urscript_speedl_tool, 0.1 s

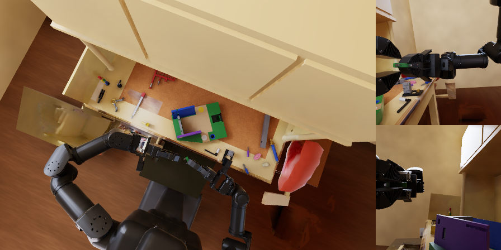R 16 970 -78, -82 -19 54, -11 98 17, 8. L -44 960 -58, 94 14 -32, -9 98 17, 20. Camera 1126, 0 99 12, 100 0 0

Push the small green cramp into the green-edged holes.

speedl(in_tool([0.000, 0.000, 0.000, 0.00, 0.00, 0.00]), a=5) # right
rq_move(255) # right
speedl(in_tool([0.001, -0.002, -0.016, 0.00, 0.00, 0.00]), a=5) # left
rq_move(199) # left
